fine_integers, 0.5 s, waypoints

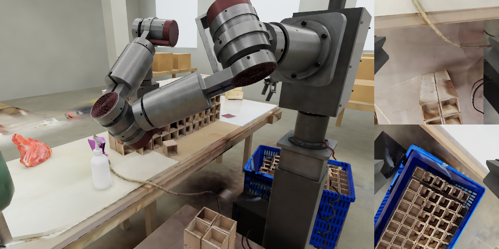R 308 -463 189, 28 0 -96, 63 -76 18, 82. L 354 416 195, 12 -9 -99, -8 -99 8, 83. Camera -202 844 507, 62 -70 -35, -75 -66 0
30764,-46312,18908,28295,10546,4079,8227,35374,41642,19458,30448,-1081,1963,8260

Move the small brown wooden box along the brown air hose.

30776,-46310,18920,28304,10537,4081,8227,44062,27687,14881,28271,-4387,8569,8260
